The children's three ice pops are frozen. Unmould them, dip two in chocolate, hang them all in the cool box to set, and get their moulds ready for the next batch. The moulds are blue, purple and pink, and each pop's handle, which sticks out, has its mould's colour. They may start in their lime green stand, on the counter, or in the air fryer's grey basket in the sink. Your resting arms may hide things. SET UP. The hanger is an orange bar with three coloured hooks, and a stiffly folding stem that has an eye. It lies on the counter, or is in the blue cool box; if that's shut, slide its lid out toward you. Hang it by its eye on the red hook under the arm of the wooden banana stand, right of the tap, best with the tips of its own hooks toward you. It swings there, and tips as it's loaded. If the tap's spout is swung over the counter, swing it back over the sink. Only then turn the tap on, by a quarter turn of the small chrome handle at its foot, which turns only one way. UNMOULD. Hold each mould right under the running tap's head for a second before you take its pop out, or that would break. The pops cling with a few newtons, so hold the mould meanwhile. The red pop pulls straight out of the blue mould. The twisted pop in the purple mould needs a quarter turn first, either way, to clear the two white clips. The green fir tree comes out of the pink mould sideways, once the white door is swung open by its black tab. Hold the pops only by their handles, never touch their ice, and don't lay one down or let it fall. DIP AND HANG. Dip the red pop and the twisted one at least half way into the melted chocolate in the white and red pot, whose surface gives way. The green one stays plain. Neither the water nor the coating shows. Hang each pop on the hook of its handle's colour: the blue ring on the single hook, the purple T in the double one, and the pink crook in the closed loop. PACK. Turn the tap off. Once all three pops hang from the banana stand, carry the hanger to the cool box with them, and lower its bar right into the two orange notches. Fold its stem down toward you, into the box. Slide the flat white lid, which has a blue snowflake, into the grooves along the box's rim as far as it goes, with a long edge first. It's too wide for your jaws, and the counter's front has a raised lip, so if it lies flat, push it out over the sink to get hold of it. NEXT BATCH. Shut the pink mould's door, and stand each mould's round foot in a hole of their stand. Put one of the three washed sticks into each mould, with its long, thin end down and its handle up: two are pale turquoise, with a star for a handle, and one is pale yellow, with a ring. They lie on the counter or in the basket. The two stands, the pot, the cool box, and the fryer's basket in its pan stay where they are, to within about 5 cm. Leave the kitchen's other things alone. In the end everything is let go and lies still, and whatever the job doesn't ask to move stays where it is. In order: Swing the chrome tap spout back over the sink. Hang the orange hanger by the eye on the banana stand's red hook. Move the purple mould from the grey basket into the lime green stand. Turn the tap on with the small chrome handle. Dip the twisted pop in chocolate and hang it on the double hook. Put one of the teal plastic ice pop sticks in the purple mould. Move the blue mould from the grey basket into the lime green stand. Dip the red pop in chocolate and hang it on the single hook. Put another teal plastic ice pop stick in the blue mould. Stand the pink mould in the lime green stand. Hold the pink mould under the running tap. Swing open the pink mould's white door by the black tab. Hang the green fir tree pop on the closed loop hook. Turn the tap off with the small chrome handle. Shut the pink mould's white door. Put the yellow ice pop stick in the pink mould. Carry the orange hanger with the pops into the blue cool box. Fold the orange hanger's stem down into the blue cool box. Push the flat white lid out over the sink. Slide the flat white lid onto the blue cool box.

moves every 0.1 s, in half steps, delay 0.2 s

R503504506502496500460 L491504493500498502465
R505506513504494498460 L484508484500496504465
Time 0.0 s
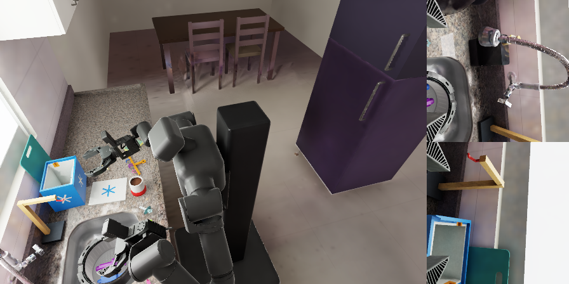C543 R344721445411524460458497591108e456754496 L398724344418556489487501599108e502730315

R504510521506494499460 L480510482500494504470e510496497
R504508521506492499460e504480561 L480510482500494502485e513488491
R506512521506492499465e505476567 L482514484498496502500
R501512528508494499475 L480514484500494502500
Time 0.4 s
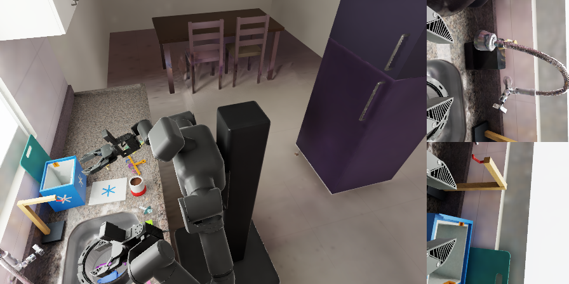C543 R346722447414525456454496588066e457752501 L395725341416553486484501599076e503732316

R506512521506492497488 L480512484502494504500
R504508521506494499500 L480510482500494504500e503506506
R504508521506494499500e511476547 L480512482500494502500e502502502
R506512521506492497500e513472552 L480514482500496502500
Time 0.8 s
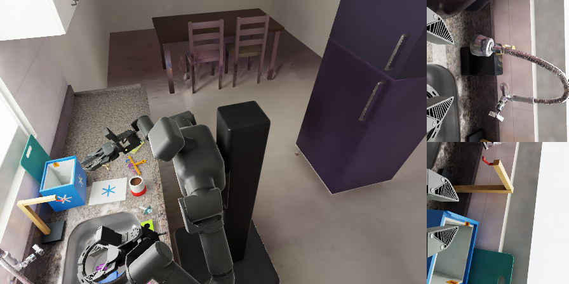C543 R347724451417528452448492585037e459748512 L390727337416550482480501598074e502733317

R503512526508494499500 L480512484500496504500
R504512521506494499500 L480512482500494504500
R506514519506492499500 L480512484502494502500
R506510521506492499500 L480512484500494504500
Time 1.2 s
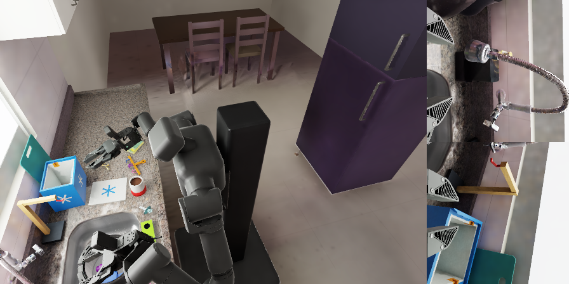C543 R348725454420530449444489582037e461744520 L386729333415548479476502597074e502735319

R506512523506494497500 L478510484500494504500
R504510523506494499500 L479512486502496502500
R504510521506492499500e512470536 L478510482500496504500
R504512521506492497500e512470536 L480510482500494504500
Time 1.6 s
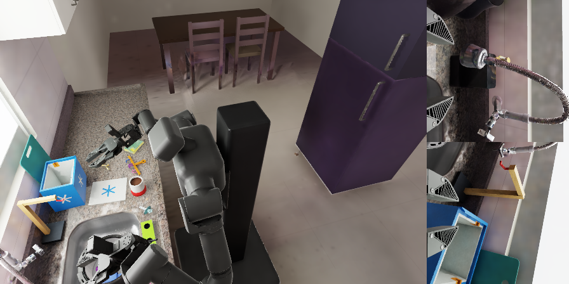C543 R349727457423533445439487578037e463740526 L382731330415546475472501596074e501738322

R506512521506492497500 L480514484502494504500
R506510521506492499500 L478512484500494504500
R504512521506494499500 L480514484
R504512521506494499500 L479512486502496502500
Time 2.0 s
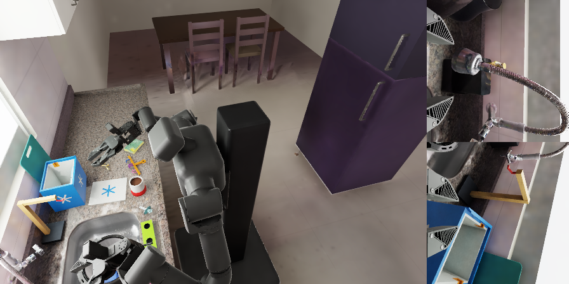C543 R350728460427536442434485574037e465735531 L378732326414543472469501595074e500739323

R506510521506492499500 L478510482500494504500
R506512521506492497500 L478512484500494504500
R504512521506494497500 L477512486
R504510521506494499500 L477512488502498502500
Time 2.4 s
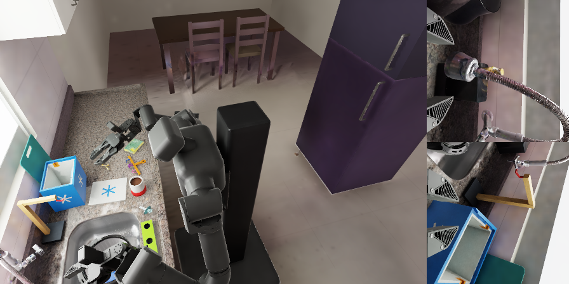C543 R351730464431539439429482569037e468731535 L374735322414540467465501594074e498740325

R506508521506492499500 L475510485500496502500
R506510521506492499500 L477514488
R504510521506494499500 L475512487500498502500
R506512521506494499500 L475512485
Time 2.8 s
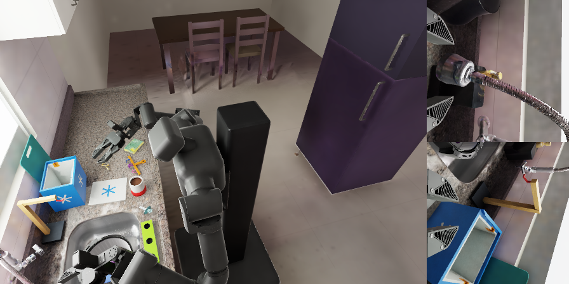C543 R353731467435542437425480564037e470727538 L369737319415539466463501593074e496741325

R504510521506492499500 L475512487500498502500
R504510521506492499500 L477510486500496502500
R505510525508490499500 L477512491
R509514527508490497500 L477512493
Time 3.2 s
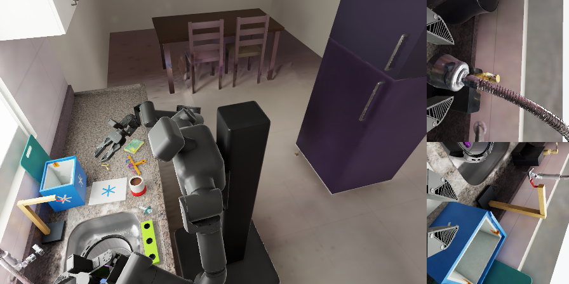C543 R354733471439545435422478558037e471724540 L364739316415538464461501592074e494741325

R507514529508490497500 L476510495
R507514529508488497500 L479510494
R507514531510488497500 L477510493502502500500
R504510523506494499500 L484508496
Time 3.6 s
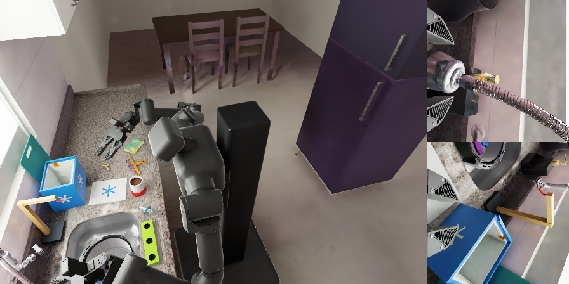C543 R356735475445550433417476550037e472720542 L360741314415538463461500592074e491741325

R506510521506494499500 L496504504500502500500
R510512523508490499500 L501502514500506502500
R507514529508488499500 L504502519498506500500
R507514529508488497500 L506502519498506500500
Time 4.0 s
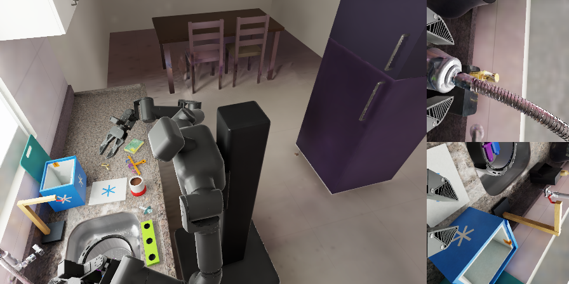C543 R357737480450554432413475543037e472718544 L357742315414538465462499593074e489741325

R507514531508488497500 L504502523500506500500
R504508521506492499500 L502502518
R504510523506494499500 L505500525502508500500
R508510523508490499500 L506500535502512500500
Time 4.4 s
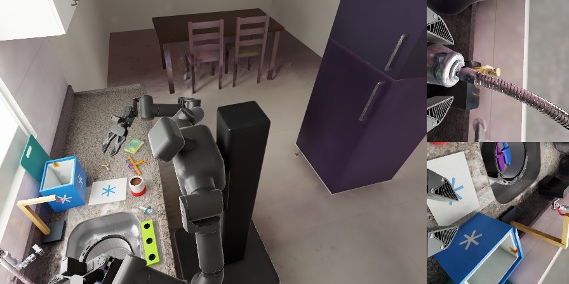C543 R359740485457558431410474534037e471715546 L358742317413537467465501594074e491741325

R507512529508488497500 L508500541502514500500
R509512529508488497500 L507500543502514500500
R507514531510488497500 L507500547502514500500
R504510521506492499500 L504500539504512500500
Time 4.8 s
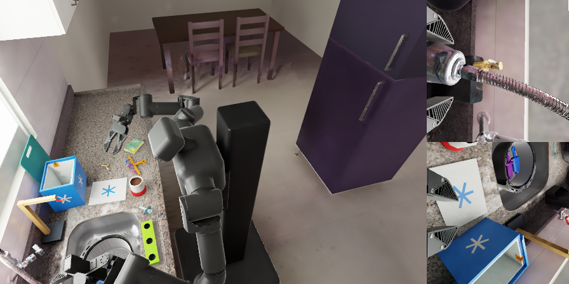C543 R360741489464562431407473525037e470713547 L360743320412537471469501595076e493740324

R504508521506494499500 L504500541504512500500
R509512525508490499500 L506500537502512500500
R507512527508488499500 L508500535500512500500
R507514529508488497500 L509502533500512500500
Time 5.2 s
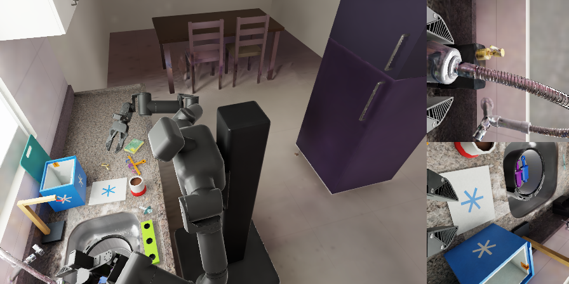C543 R362743494469566432405473517037e469711548 L361742326410537478476500597075e495739323

R507514529508488497500 L509502533500512500500
R506510519506492499500 L508502523500508500500
R506512519506492499500 L508502523500508500500
R508516521508490497500 L507502529500510500500
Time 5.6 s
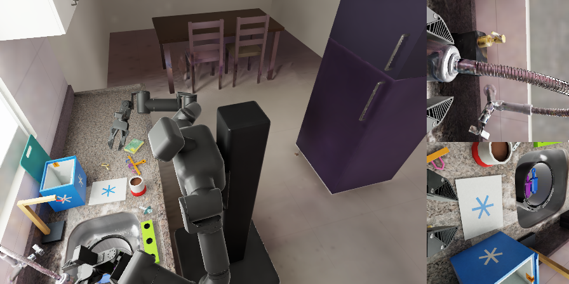C543 R363745498475570433404473508037e467709549 L362742332409537484483500599075e497738322

R507520525508488497500 L507502531500512500500
R507518525508486497500 L507502533500512500500
R507518527508488497500 L509502531500512500500
R502510516506494499500 L506500523500508500500
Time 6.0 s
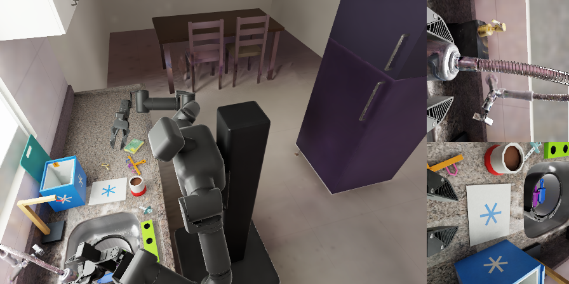C543 R365748503482574435403474498037e464707550 L364742337408537491490500600075e499737321

R502514514506494499500 L504500521500508498500
R504520519508488497500 L503500526500510498500
R506522523508486497500 L503500532500512500500
R504522523508488497500 L504500535500512502500
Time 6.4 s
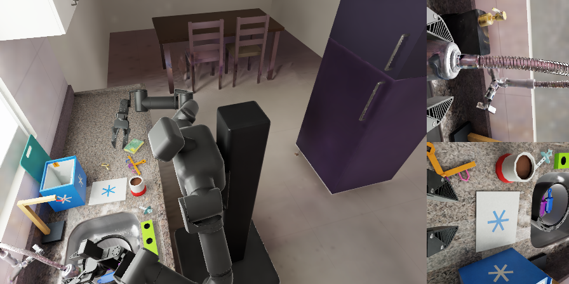C543 R366751506486577437403475492037e462705550 L365743341407537496496500600075e500736320

R506522523508488497500 L505500533500512500500
R502514514506492499500 L504502521500508500500
R501516512506494499500 L502500520500508500500
R502520516508490499500 L501500526500510500500
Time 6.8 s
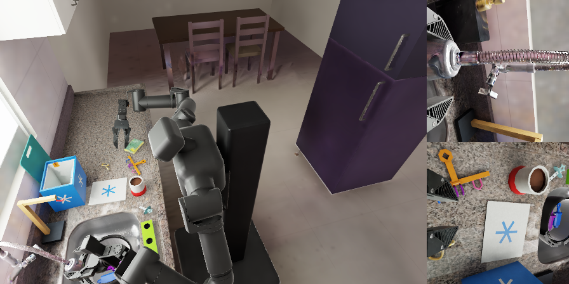C543 R367755511494581441404478480037e457703551 L365743348407537504504500600075e500735319

R504524519508488497500 L503500532500512500500
R504526521508488497500 L501498532500512500500
R504526521508488497500 L501498532500512500500
R502518514506492497500e480476502 L502498520500508500500
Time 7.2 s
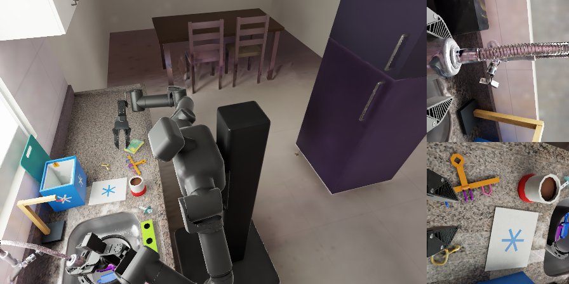C543 R367759514498584445406480472037e454700551 L366743353408537510511500599075e500734318

R503518512506492499500e478474502 L501500508
R504522517508488499500
R506526519508488497500
R502524516508490497500
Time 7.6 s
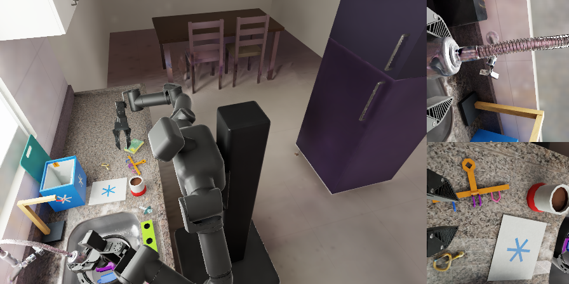C543 R368763517503586449408482464037e449696551 L366743356408538514515500599075e499734317

R501520514506492497500
R502518514506492499500
R503514512504494498500
R501512510504494498500
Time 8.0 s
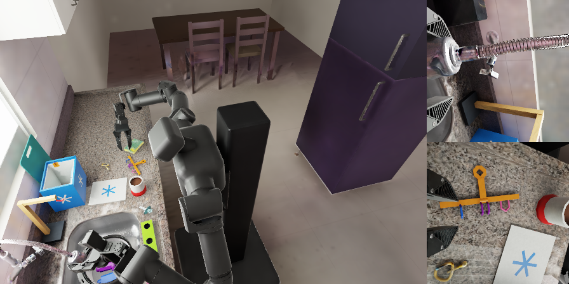C543 R368767520508588454411485457037e444693551 L366743356408538514515500599075e499734317

R499512508504494498500
R501512508504496498500
R503512508504496498500
R501510508504496498500
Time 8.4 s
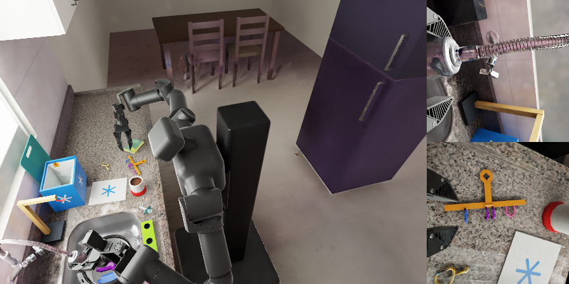C543 R368769521510589456413487453037e440690550 L366743356408538515516500599075e499734317

R501510508504496498500
R503510508502496498500
R503508506502496498500
R503508506
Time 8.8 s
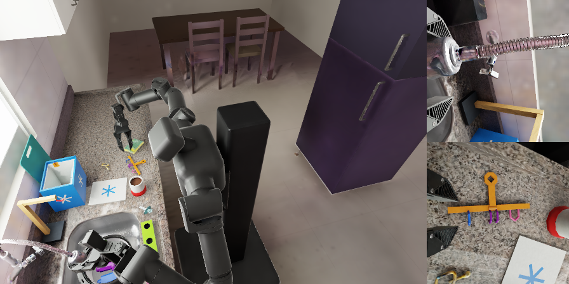C543 R368771523512590459414489450037e437688550 L366743356408538515516500599075e499734317

R502508504502498500500
R501508506504496498500
R503508506
R501506506
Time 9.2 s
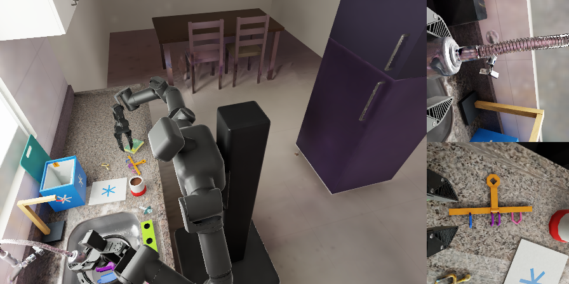C543 R369772523513591460415489448037e435686549 L366743356408538515516500599075e499734317

R503508506502498500500
R501508506
R502508504502496498500
R503506506
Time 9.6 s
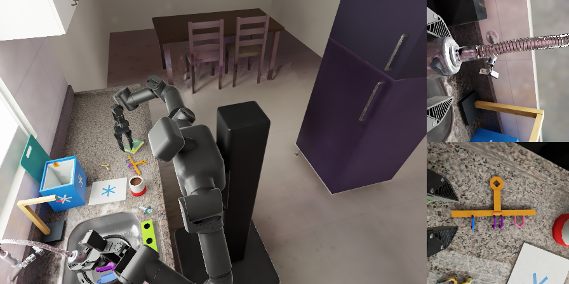C543 R369774524514592463416491446037e433684548 L366743356408538515516500599075e499734317

R503508508504496498500
R504506504
R502502502
hold
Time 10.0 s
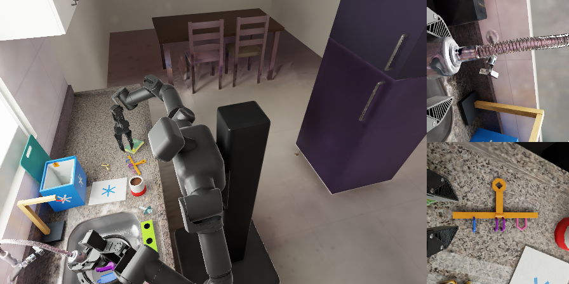C543 R369775525515592464418492444037e430682547 L366743356408537515516500599074e499734317

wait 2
R505520494
R507534491
R513538491
R513530493
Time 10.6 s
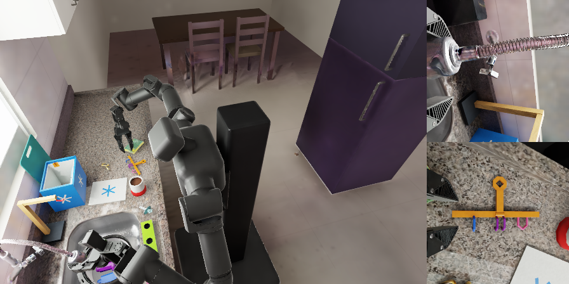C543 R369777524514592464418491444037e429682547 L366743356408537515516500599074e499734317

R511524495
R507520495
R507518495
R506516497
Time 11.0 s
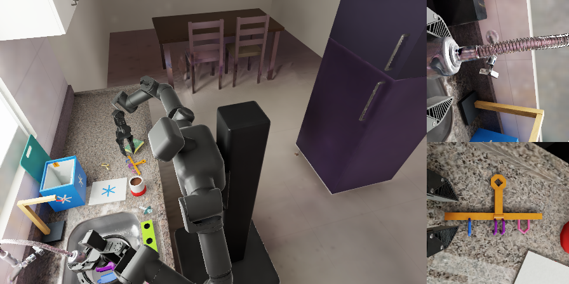C543 R370782523515592464418492444037e427681545 L366743356408537515516500599074e499734317

R506516497
R504516496
R504512498
R504506500500502500463
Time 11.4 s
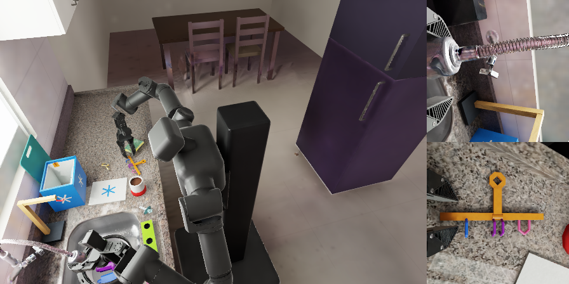C543 R371785521515592464418492444037e425681545 L366743356408537515516500599074e499734317

R502502500500502500463
R500504498500502500473
R500504498500500500489
R502504500500500500489
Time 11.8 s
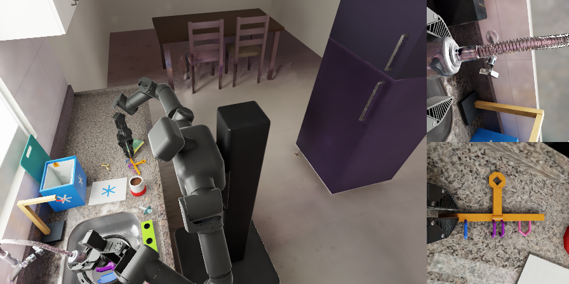C543 R371786521515592464417492444012e425681545 L366743356408537515516500599074e499734317

R502504500500500500489
R502504500
R502504500
R502504500
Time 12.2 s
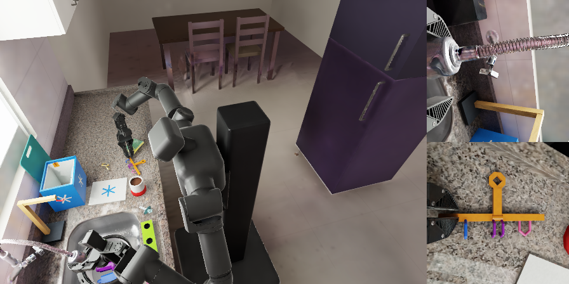C543 R371786521515592464418492444012e425681545 L366743356408537515516500599074e500734317

R502504500
R502504500
R502504500
R502504500
R502504500
R502492500 L510494497
R502480498 L521490494
R500470496498502500490 L527490493
R495466493 L529492493
R493466493 L529490493
R493466491498502502490 L529490493
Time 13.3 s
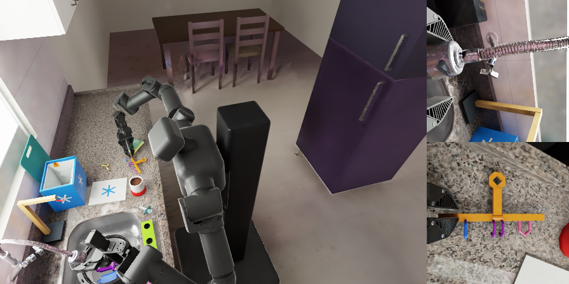C543 R372782522517592465417494444012e430683547 L370741355408537515516500599074e503732316

R493466491 L527490491
R493474493 L519496494
R497476490498504498490 L518496500
R501476486497506492490 L520494502
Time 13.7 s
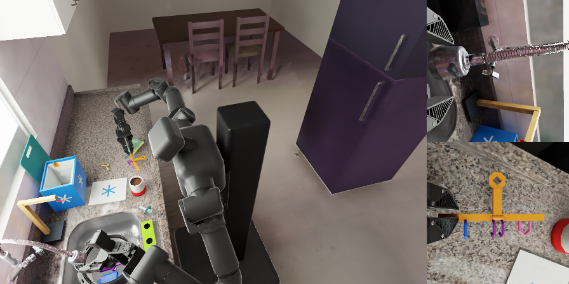C543 R372777521516592464417494445012e436686549 L375739354408537515516500599074e509729315

R500470480495506491490e502502500 L522492502500502500500
R502472484499506490490 L522492502
R502474484499506492490 L520492502
R504474482497506490490 L515494510500504500471
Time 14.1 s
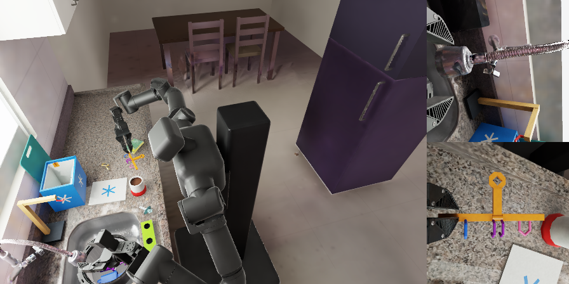C543 R373772519521590463414498449012e437687550 L378737354408537515516500599074e512728315

R504474478495508487490 L512498517498508498471
R504476478497508488490 L510498519498508498478
R504476478497508488490 L510494521500508500492
R504480482497506490490 L506494517
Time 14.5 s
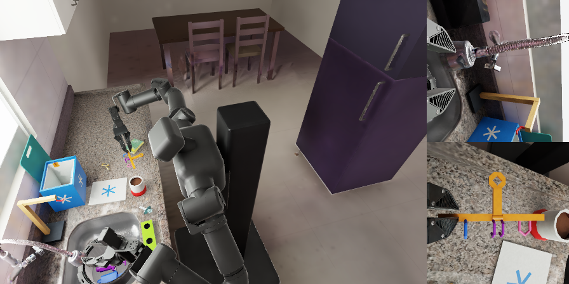C543 R374767516526588460412505453012e437687550 L381736356409538518520500598051e514726314

R503484486499504492490 L506498519500506500500
R503484488499504492490 L505498527500510500500e494484485
R501484486499506492490 L505496531500510500500e490484483
R501484486499506492490 L505498531498510498500
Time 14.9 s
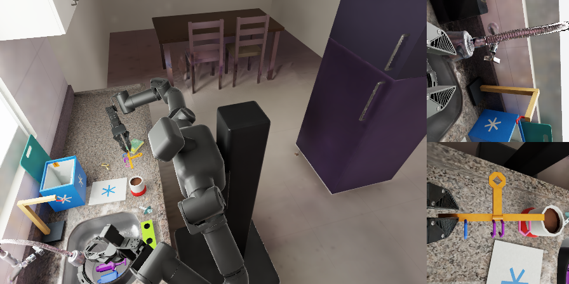C543 R375764513531585458410512458012e437687550 L383735360410538523525500597046e514725314

R504482484497504492490 L505498531500510498500
R503484486499504492490 L505496531500510500500
R503484488499504492490 L507496533500510500500
R501486490 L504498523500508500500
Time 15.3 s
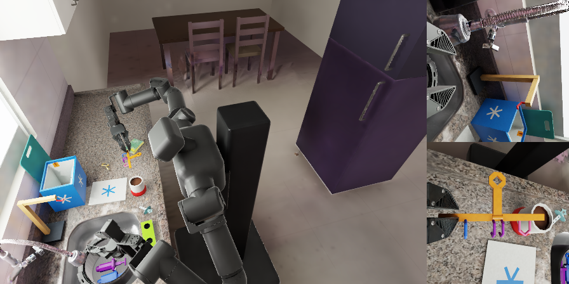C543 R376761510535582455409518461012e436686550 L384735366412539529532500595046e512723311

R501488490498504496490 L504498523500508500500
R503486486499506492490 L503498524498508500500
R503484486497506492490 L505496529498510498500
R503484486499504492490 L505496533500510498500
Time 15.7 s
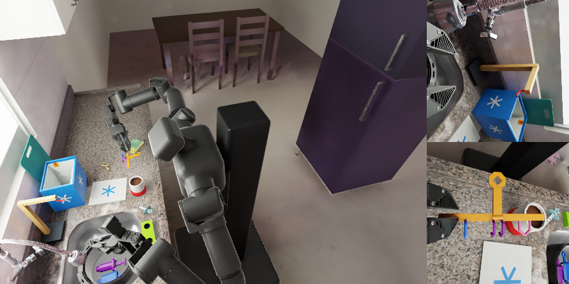C543 R377759508538580454409522464012e436686549 L384734371414539534537501593046e510723310

R503484486499504492490 L503494530500510500500
R501482486499504492490 L505496533500512500500e485490490
R501482486499506492490 L505496531500510500500e483490490
R501488490498504496490 L504498521500506500500
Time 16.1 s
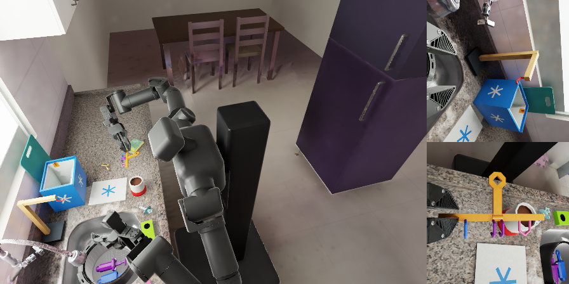C543 R378756506541577451409528468012e435685549 L385733377417539540544501590046e506722309

R503488490496502496490 L504498521500508500500
R505486488497504492490 L505498527500510498500
R503486486499506492490 L503498528498510498500
R503486486499506492490 L503496530500510500500
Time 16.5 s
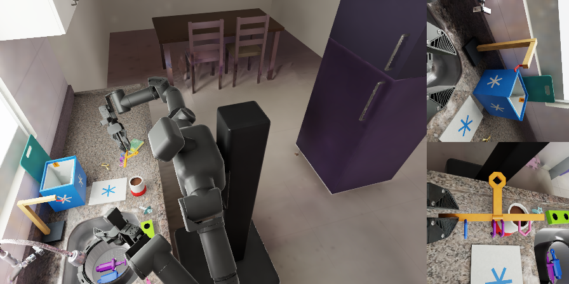C543 R378754504543575449410531470012e435685549 L386733383420540545549501587046e504721308

R503482486497504492490 L503496530500510500500
R505484487499504492490 L503498528500508500500
R503484486499504492490 L503494530500510500500
R503488490499502494490 L504496523500508500500
